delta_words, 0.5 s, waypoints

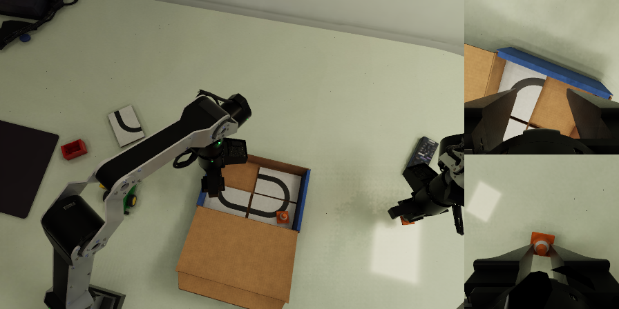R 414 709 111, 5 98 -17, -96 1 -27, 19. L -52 687 204, -1 99 -13, -10 13 99, 60. Camera 771, -1 94 35, 100 1 0

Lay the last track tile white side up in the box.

R left 108 up 12 away 5 ccw 1 close 17 L left 45 up 11 away 29 tipaway 1 ccw 18 tipleft 1 open 6
